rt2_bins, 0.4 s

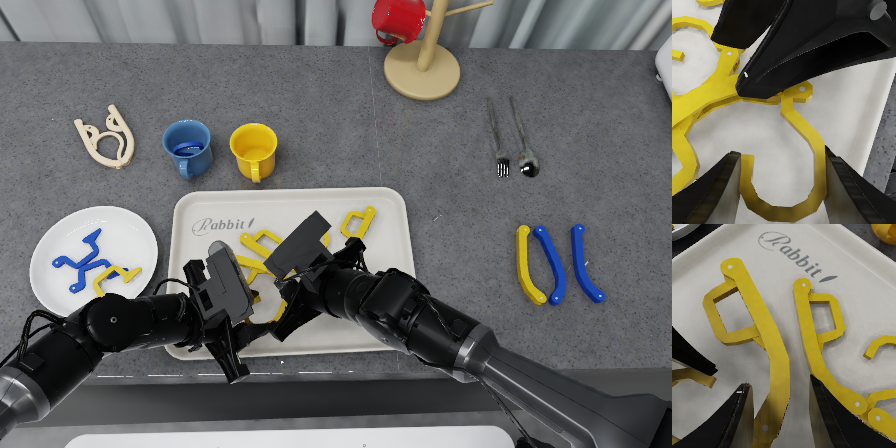R 266 -3 87, 46 50 -74, 74 -68 0, 29. L 223 46 68, 29 -63 -72, -91 -41 -1, 46. Camera 12 -16 745, 45 -7 -89, -5 -100 6

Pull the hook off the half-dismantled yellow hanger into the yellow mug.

0 133 133 121 125 131 128 181 128 128 128 128 128 128 252
